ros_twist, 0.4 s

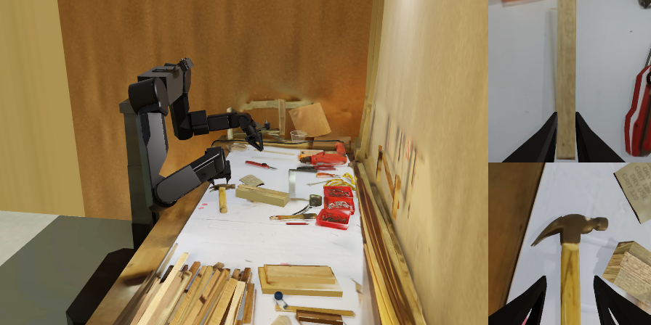R 235 -52 66, 3 49 -87, 97 18 13, 50. L 363 441 54, 51 -10 -86, -16 -99 3, 18. Camera 539 -1823 807, -11 93 -34, 99 12 0

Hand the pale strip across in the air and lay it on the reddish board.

right_twist: {linear: {x: 0.071, y: -0.026, z: 0.056}, angular: {x: 0.06, y: 0.05, z: -0.07}}
right_gripper: {position: 0.051}
left_twist: {linear: {x: 0.020, y: -0.113, z: 0.072}, angular: {x: -0.01, y: 0.00, z: -0.59}}
left_gripper: {position: 0.000}
